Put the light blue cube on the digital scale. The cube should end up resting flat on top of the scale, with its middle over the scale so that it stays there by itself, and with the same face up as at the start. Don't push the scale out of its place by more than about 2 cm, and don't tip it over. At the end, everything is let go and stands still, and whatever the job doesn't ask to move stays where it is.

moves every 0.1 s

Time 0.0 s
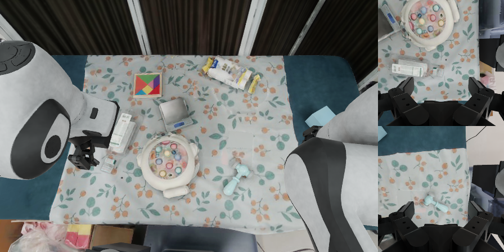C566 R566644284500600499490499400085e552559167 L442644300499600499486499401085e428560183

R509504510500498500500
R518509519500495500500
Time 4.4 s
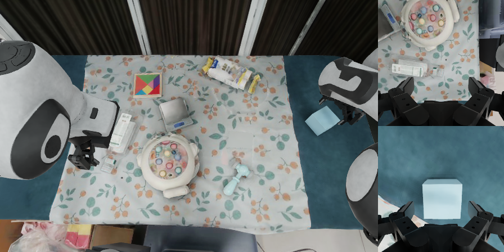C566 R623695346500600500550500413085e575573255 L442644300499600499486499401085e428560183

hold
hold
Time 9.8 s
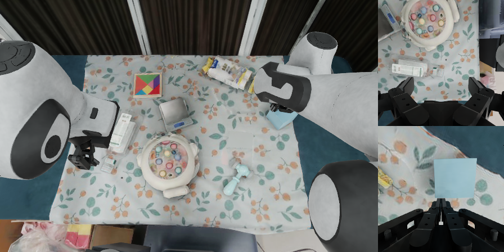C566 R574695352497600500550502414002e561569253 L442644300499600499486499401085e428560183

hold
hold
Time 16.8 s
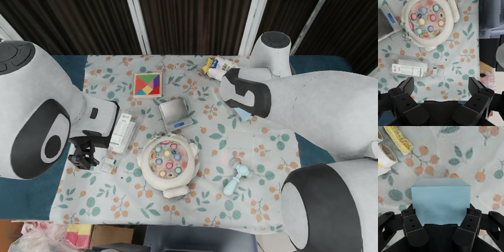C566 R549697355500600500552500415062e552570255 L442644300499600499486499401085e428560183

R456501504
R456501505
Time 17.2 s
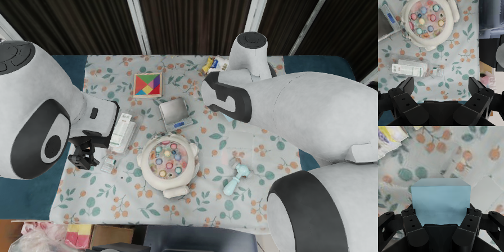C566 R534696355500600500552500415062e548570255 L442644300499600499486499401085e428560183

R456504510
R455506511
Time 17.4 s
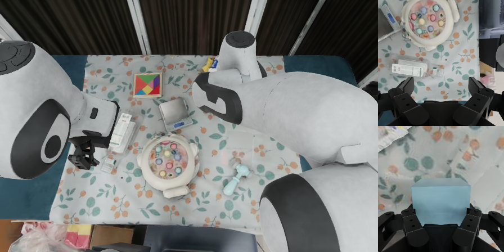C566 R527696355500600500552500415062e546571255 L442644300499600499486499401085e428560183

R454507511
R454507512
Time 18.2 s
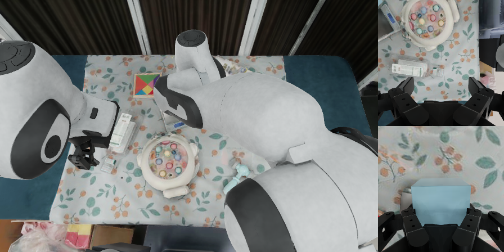C566 R499696356500600500553500415062e536576258 L442644300499600499486499401085e428560183

R468509513
R472512513
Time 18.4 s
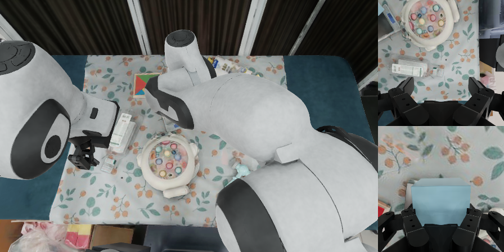C566 R493696357500600500553500415062e534578259 L442644300499600499486499401085e428560183

R476514512
R477515512
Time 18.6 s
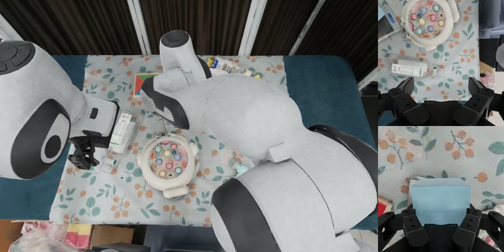C566 R490697357500600500552500415062e533580260 L442644300499600499486499401085e428560183

R477515511
R480514511
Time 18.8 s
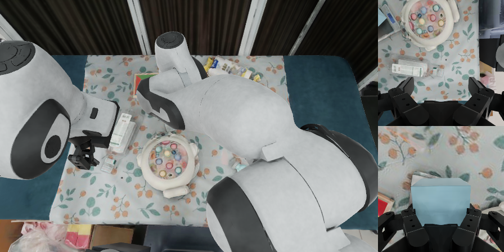C566 R487699358500600500552500415062e531581261 L442644300499600499486499401085e428560183

R484515510
R489515510
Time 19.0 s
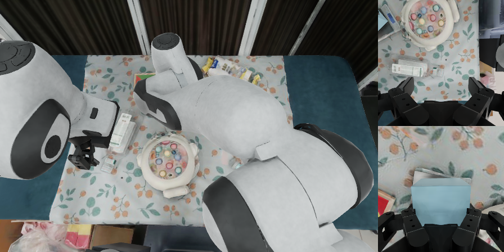C566 R485700358500600500552500415062e530583262 L442644300499600499486499401085e428560183

R492515509
R494515509
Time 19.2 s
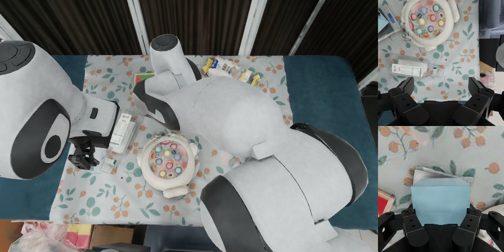C566 R484701358500600499552499415062e530584262 L442644300499600499486499401085e428560183

R494515509
R493514509
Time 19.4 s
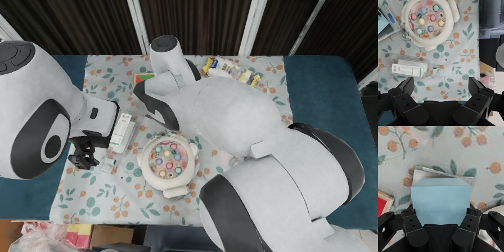C566 R484703358500600499552499415062e529585263 L442644300499600499486499401085e428560183

R494512509
R494509509
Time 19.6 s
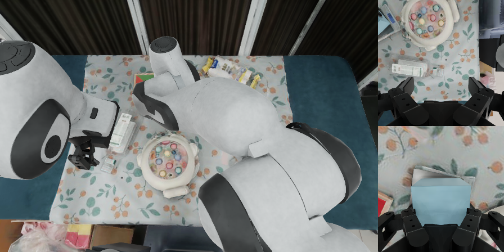C566 R483704358501600499552499415062e529585263 L442644300499600499486499401085e428560183

R495507509
R496506509
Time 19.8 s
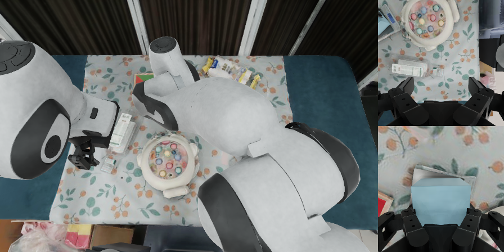C566 R483704358501600499552499415062e529585263 L442644300499600499486499401085e428560183

R496506508
R496506508
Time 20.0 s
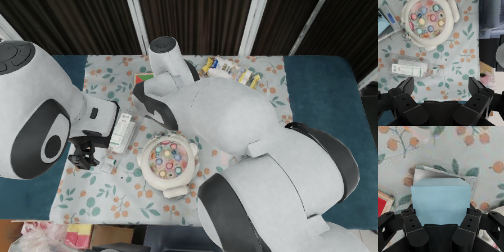C566 R483704359501600499552499415062e529586264 L442644300499600499486499401085e428560183

R497506507
R498505505
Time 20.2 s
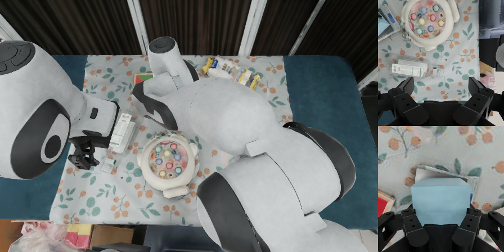C566 R482705359501600499553499415062e529587264 L442644300499600499486499401085e428560183

R499503504
R500502503
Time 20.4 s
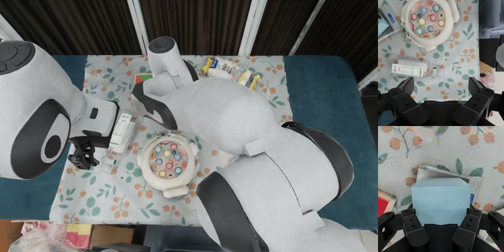C566 R482705360501600500553499415062e528587265 L442644300499600499486499401085e428560183

R500501502
R501501501
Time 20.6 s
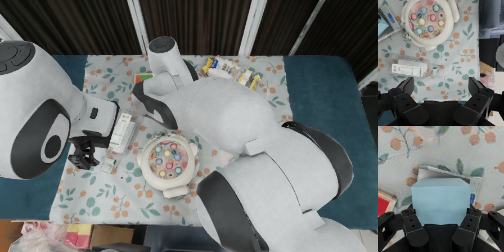C566 R482705360500600500553500415062e529587265 L442644300499600499486499401085e428560183

hold
hold
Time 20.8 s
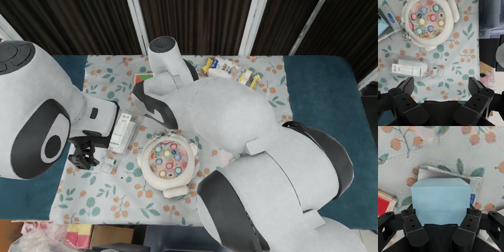C566 R482705360500600500552500415062e529587265 L442644300499600499486499401085e428560183

hold
hold
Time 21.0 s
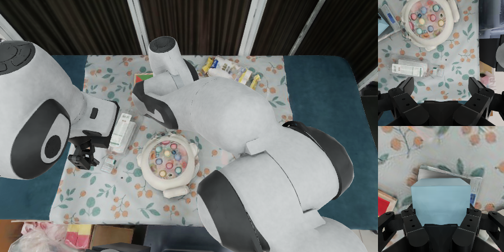C566 R482705360500600500552500415062e529588265 L442644300499600499486499401085e428560183

R501502499500500500524
R501503499500500500524
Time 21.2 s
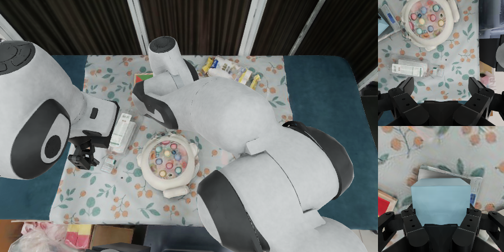C566 R482705360500600500552500415065e529588265 L442644300499600499486499401085e428560183

R501501499500500500524
R501498499500500500517
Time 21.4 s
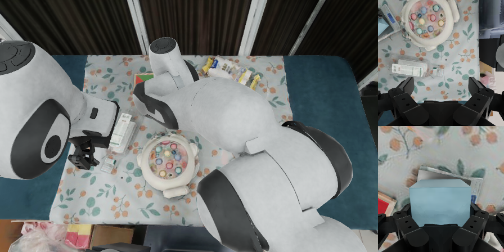C566 R482706360500600500552500415081e529588265 L442644300499600499486499401085e428560183

R500484499500500500508
R499471499
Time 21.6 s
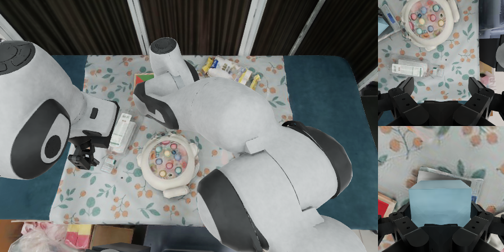C566 R482706361500600500552500415085e529588265 L442644300499600499486499401085e428560183

R499454498
R500440495
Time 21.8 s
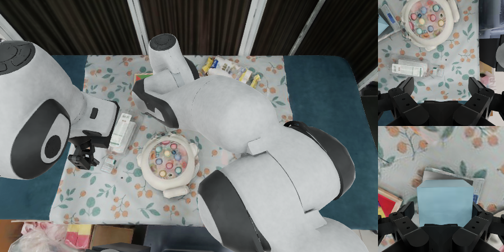C566 R482701362499600502552502415085e529586264 L442644300499600499486499401085e428560183

R501433492
R502432490
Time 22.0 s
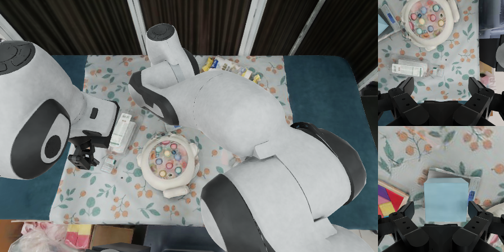C566 R481693363499600502552502415085e530583262 L442644300499600499486499401085e428560183

R503451489
R503470488497500499500
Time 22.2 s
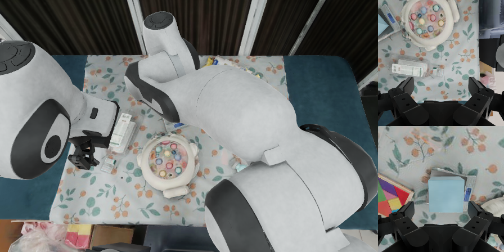C566 R481685363499600503552503415085e531581260 L442644300499600499486499401085e428560183

R503486488497500499500
R503494488496500499500
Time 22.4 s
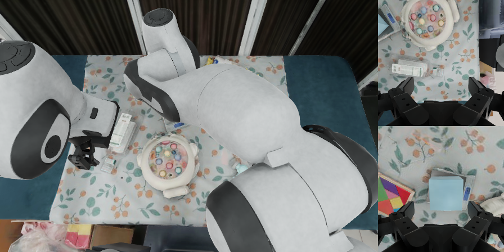C566 R482684363499600503552503415085e531580260 L442644300499600499486499401085e428560183

R503495488496500499500
R502495488497500499500
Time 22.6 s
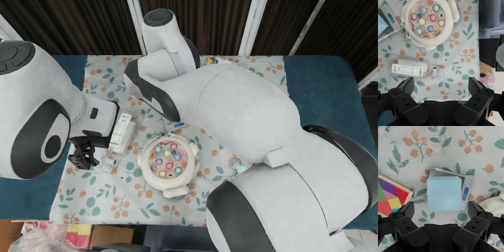C566 R482684362500600502552501415085e531580260 L442644300499600499486499401085e428560183

R501494491
R501493493
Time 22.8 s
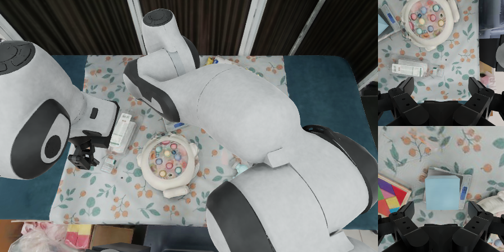C566 R482684361500600501552500415085e531580260 L442644300499600499486499401085e428560183

R501494494
R501496495
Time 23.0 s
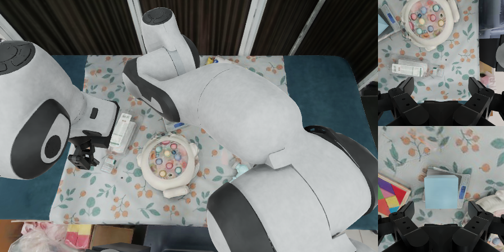C566 R482683361500600500552500415085e532579259 L442644300499600499486499401085e428560183

R501498496
R500500498
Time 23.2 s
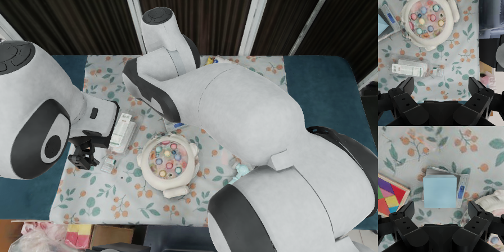C566 R482682360500600500553500415085e532578259 L442644300499600499486499401085e428560183

hold
R499502500
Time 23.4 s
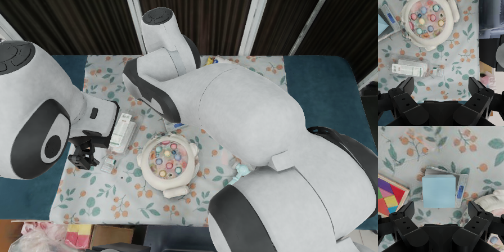C566 R483682360501600500552500415085e532578258 L442644300499600499486499401085e428560183

R499501501
R498501501
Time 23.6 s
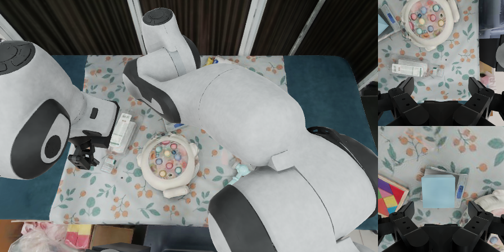C566 R483683360500600500552500415085e532578258 L442644300499600499486499401085e428560183

R498500502
R498500502
R498500502
R499500502
R499500502
R499500502
R499500502
R499500502
R499500502
R499500502
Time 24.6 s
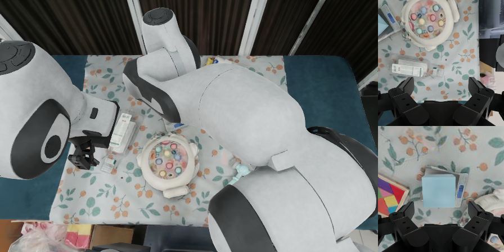C566 R482683360500600500552500415085e532578258 L442644300499600499486499401085e428560183

hold
hold
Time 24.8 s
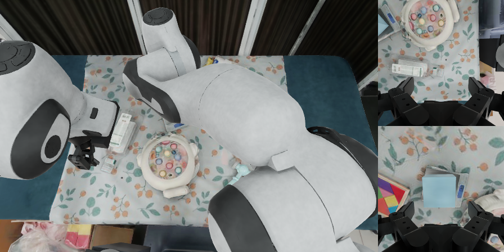C566 R482683360500600500552500415085e532578258 L442644300499600499486499401085e428560183

hold
hold
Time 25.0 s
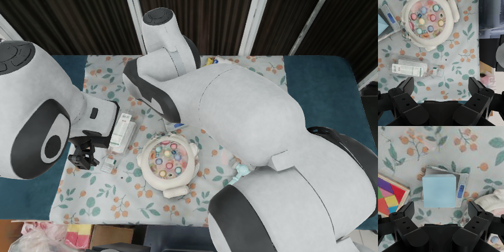C566 R482683360500600500552500415085e532578258 L442644300499600499486499401085e428560183

hold
hold
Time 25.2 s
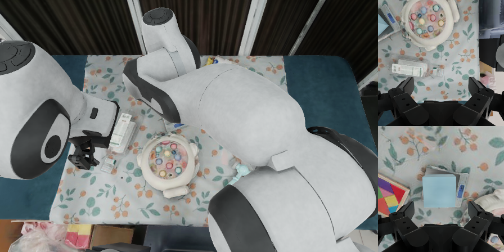C566 R482683360500600500552500415085e532578258 L442644300499600499486499401085e428560183

hold
hold
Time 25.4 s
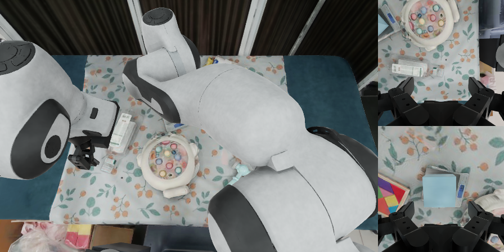C566 R482683360500600500552500415085e532578258 L442644300499600499486499401085e428560183

hold
hold
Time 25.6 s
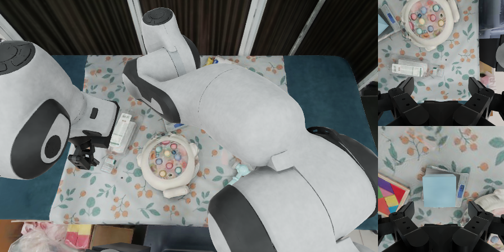C566 R482683360500600500552500415085e532578258 L442644300499600499486499401085e428560183

done
